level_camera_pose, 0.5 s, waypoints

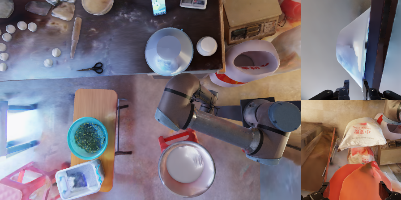R 1057 403 269, -5 88 47, -100 -1 -8, 87. L 12 1088 148, -51 -30 80, -4 94 33, 26. Camera 1092, -11 99 4, 99 11 0
R764601317495588547400499492087 L503772287449470580496594533026

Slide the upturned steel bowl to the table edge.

R764601317495588547400499492088 L501772297449470580496594533026
